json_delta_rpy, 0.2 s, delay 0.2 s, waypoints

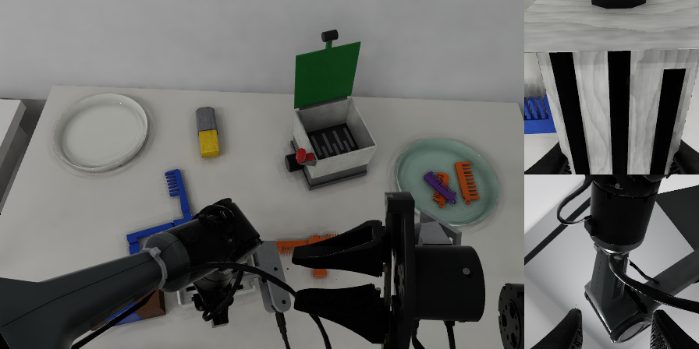R 190 -1 349, 0 99 -16, -67 -12 -74, 39. L 258 133 43, -2 23 -97, -95 -30 -5, 45. Camera 89 31 688, 50 4 -86, 7 -100 0

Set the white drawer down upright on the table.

{"right": {"position": {"x": -0.5, "y": -0.1, "z": 0.8}, "rotation": {"roll": -0.2, "pitch": 0.3, "yaw": 0.3}, "grip": 0.43}, "left": {"position": {"x": -0.7, "y": 2.3, "z": -25.4}, "rotation": {"roll": 2.2, "pitch": 2.9, "yaw": 0.0}, "grip": 0.00}}
